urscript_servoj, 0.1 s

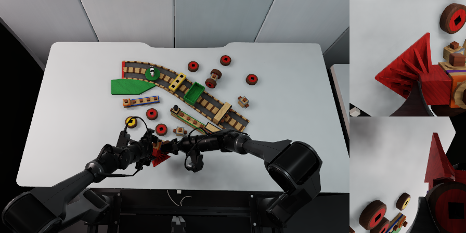R joints 42 108 -43 -72 -43 -74, 203 67 114, -1 85 -52, -31 49 81, 51. L joints -37 74 -24 -24 17 -82, 200 115 118, 28 -44 -85, 86 -29 43, 58. Camera -5 37 954, 37 1 -93, 2 -100 0
servoj([0.7248, 1.8887, -0.7546, -1.2619, -0.7571, -1.2976]) # right
rq_move(124) # right
servoj([-0.6436, 1.2880, -0.4264, -0.4180, 0.2999, -1.4246]) # left
rq_move(107) # left

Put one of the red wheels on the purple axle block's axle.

servoj([0.7100, 1.9046, -0.7606, -1.2600, -0.7908, -1.3383]) # right
rq_move(164) # right
servoj([-0.6447, 1.2858, -0.4342, -0.4401, 0.3144, -1.4004]) # left
rq_move(148) # left
